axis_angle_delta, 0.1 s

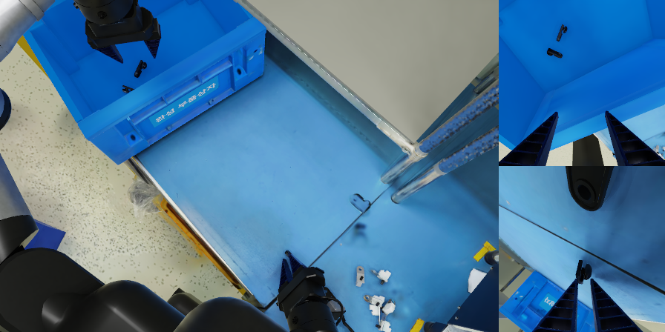R 253 -24 19, 52 47 -71, -84 13 -53, 19. L 396 454 250, 3 -5 -100, 67 -74 5, 64. Camera 166 25 1012, 21 15 -97, 56 -83 0

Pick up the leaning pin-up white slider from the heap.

right position: -0.8 0.2 0.2; rotation: 0.11 0.99 -0.01 4.1; gripper: 1.9
left position: -0.7 -3.0 1.3; rotation: -0.77 0.30 0.56 4.5; gripper: 5.8
